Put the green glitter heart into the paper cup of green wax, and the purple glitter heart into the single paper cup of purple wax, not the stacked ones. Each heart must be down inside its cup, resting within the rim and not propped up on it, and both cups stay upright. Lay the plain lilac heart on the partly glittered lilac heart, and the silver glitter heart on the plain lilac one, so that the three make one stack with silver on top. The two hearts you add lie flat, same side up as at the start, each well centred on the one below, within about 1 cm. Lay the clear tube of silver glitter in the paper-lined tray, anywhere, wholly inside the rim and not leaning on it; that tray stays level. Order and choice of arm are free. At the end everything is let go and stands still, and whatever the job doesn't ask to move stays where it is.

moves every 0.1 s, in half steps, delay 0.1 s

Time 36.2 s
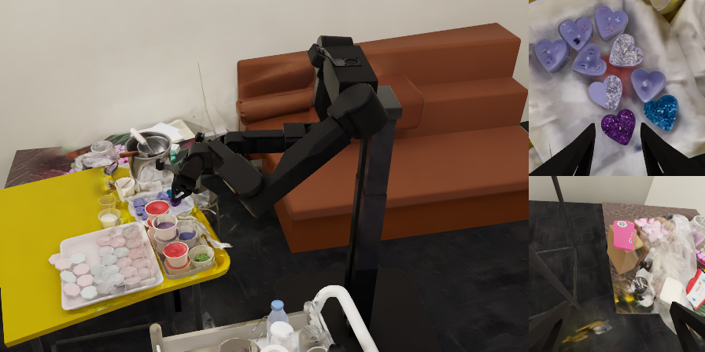C534 R433818738417556502494487599099e549793753 L428795653454589498498501600043e492742596

L500518500
L500522500
L502518500
L504516500
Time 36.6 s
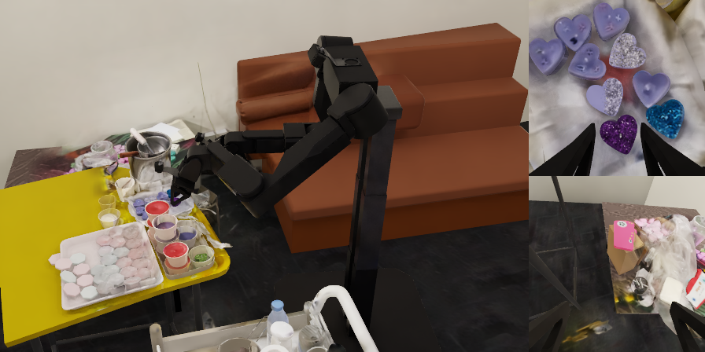C534 R433818738417556502494487599099e549793753 L427798653454589498498501600043e492743597

L504516498
L506514501
L506510501
L504506502502500498483
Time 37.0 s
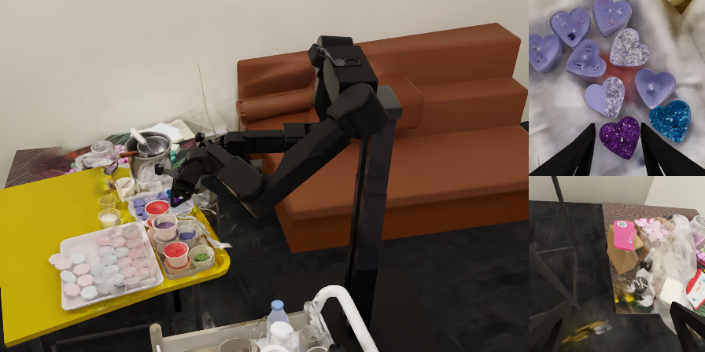C534 R433818738417556502494487599099e549793753 L427799652454589497497501600043e493744597

L504506502502500498483
L504504500500500498492
L504504500500500498493
L502504500500500498493
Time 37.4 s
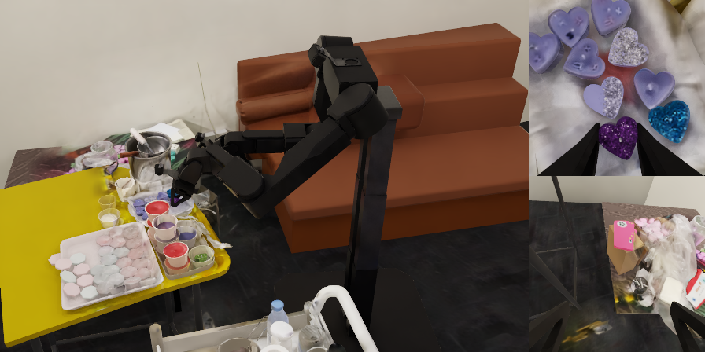C534 R433818738417556502494487599099e549793753 L427799653454589498497501600035e493745597

hold
L500500500
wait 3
L500484500
L500468498
L502452494
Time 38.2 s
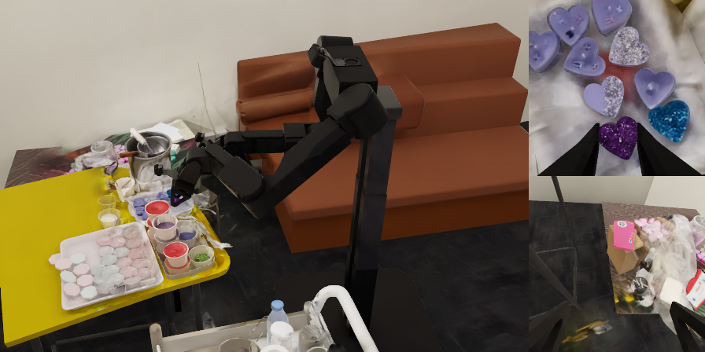C534 R433818738417556502494487599099e549793753 L428799652457590498496500600035e493744596

L503440490499502506490
L505440460499500512490
L513452437499496514490
L512468447499496510490
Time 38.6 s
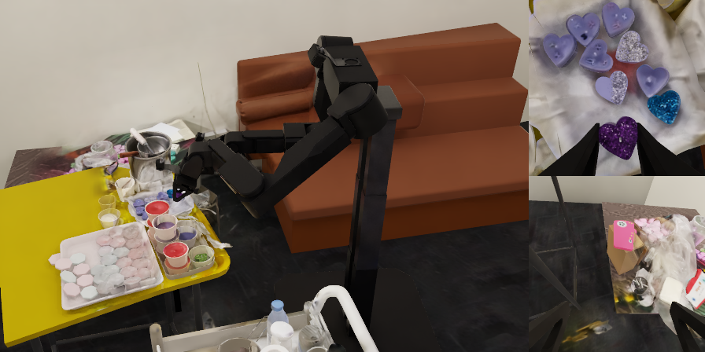C534 R433818738417556502494487599099e549793753 L430792647454589497494500600035e494741592

L514472455499498508490
L520472450499498510490
L526470432499496512490
L517476441499494510490
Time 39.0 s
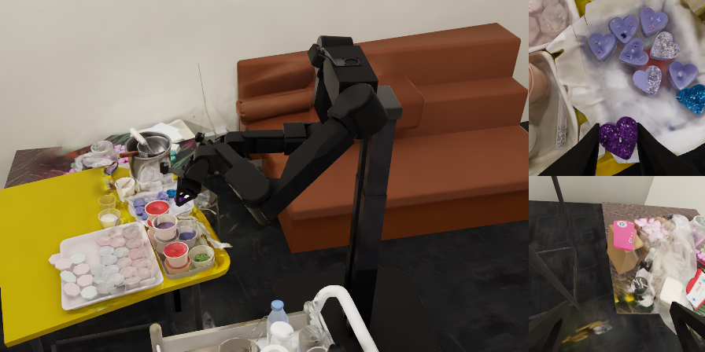C534 R433818738417556502494487599099e549793753 L434789636451587495491501600035e499739582

L516476451499496510490
L520472450499498512490
L526470432499496510490
L519474441499494508490
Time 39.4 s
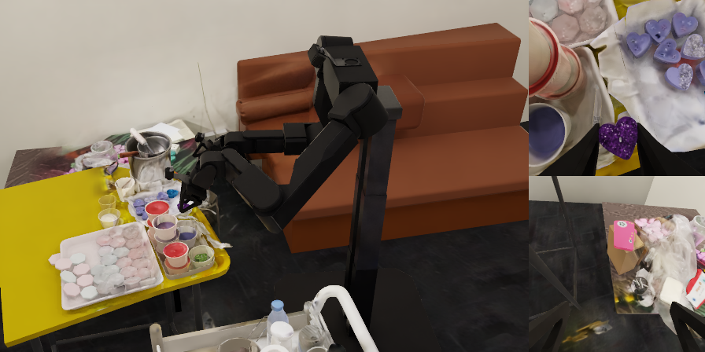C534 R433818738417556502494487599099e549793753 L438787625447585492487501599035e506739573

L516472451499496510490
L520470450499498512490
L526472434499494510490
L519474443499494508490
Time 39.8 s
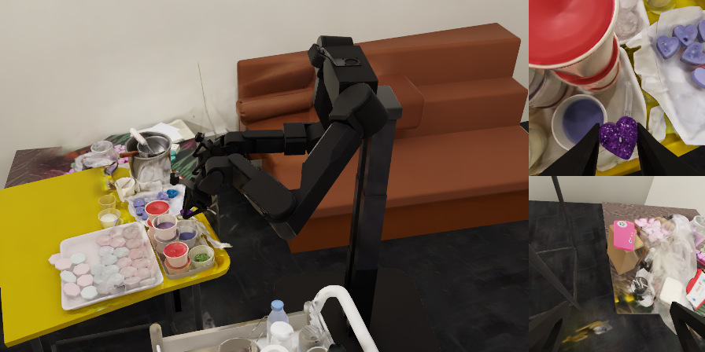C534 R433818738417556502494487599099e549793753 L442784614444582489483501599035e513738566

L513478459499498508490
L513480465499498508490
L515486469499498506490
L508490479
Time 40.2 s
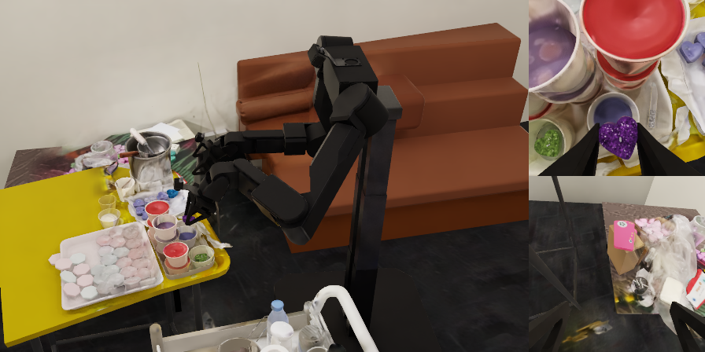C534 R433818738417556502494487599099e549793753 L444782606441580487480501598035e520737561

L503494490
L498502498
L494506496
L494508496
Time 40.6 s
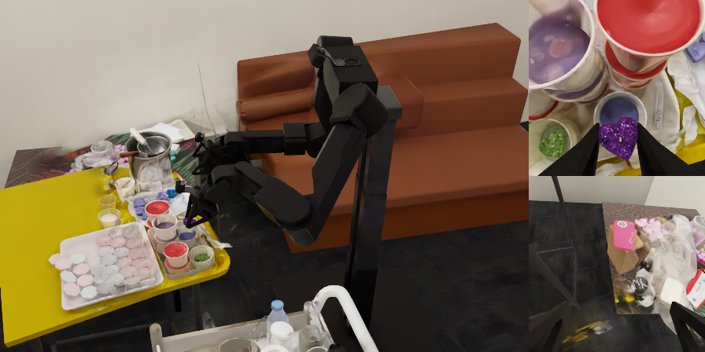C534 R433818738417556502494487599099e549793753 L444784605440579488481501598034e522738560

L494506496
L494504499
L492506503
L494508501
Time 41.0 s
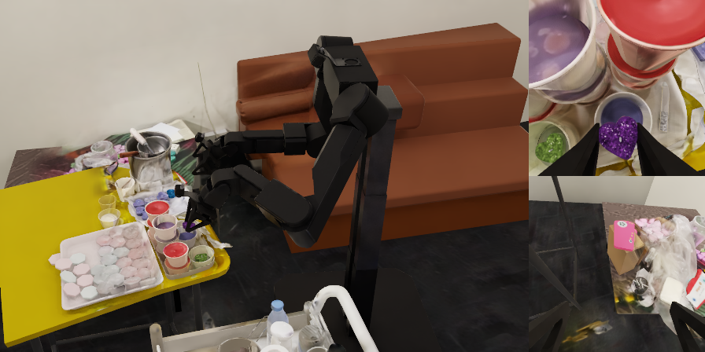C534 R433818738417556502494487599099e549793753 L443787605441579488481501598034e522739560

L494500499
L496494500
L496490500
L496490500
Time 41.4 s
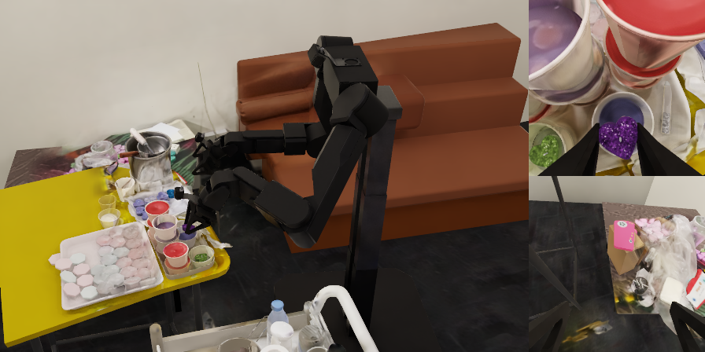C534 R433818738417556502494487599099e549793753 L443788605440579488481501598034e522740561

L496490500
L498490500
L498492500
L498492500
L498494500
L500496500
hold
L498502502500498502490
L494508503
L493512507
L495518508
L496522502
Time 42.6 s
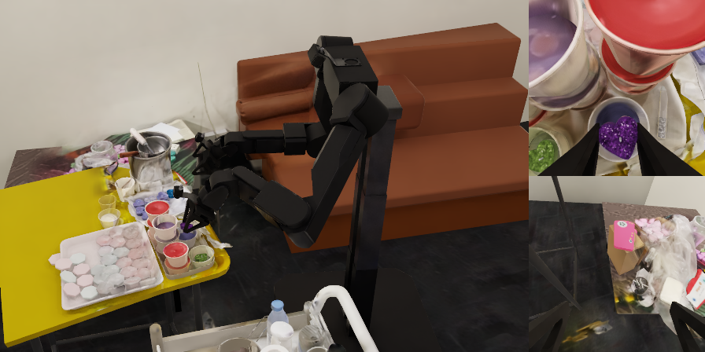C534 R433818738417556502494487599099e549793753 L441788606439578488480500598034e521741562

L496522500
L498522500
L500520498
L500520500
